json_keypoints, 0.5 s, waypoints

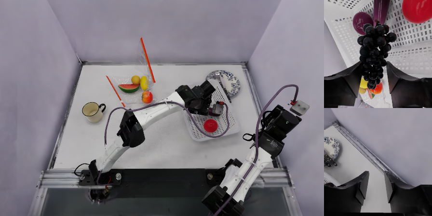R 189 -492 246, 66 -66 -35, -71 -71 0, 34. L 330 -164 153, 38 -41 -83, -86 18 -48, 53. Camera -170 2 944, 52 1 -86, 0 -100 -1
{"right": {"points": [109.1, -412.4, 288.5, 207.9, -472.4, 246.4, 169.8, -510.7, 246.3]}, "left": {"points": [284.2, -115.4, 252.2, 298.9, -157.9, 135.1, 361.2, -170.8, 170.1]}}

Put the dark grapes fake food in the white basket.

{"right": {"points": [109.6, -413.0, 289.6, 208.4, -472.6, 246.9, 170.1, -511.3, 246.9]}, "left": {"points": [275.0, -132.5, 191.3, 313.3, -194.4, 94.6, 340.7, -193.3, 109.8]}}
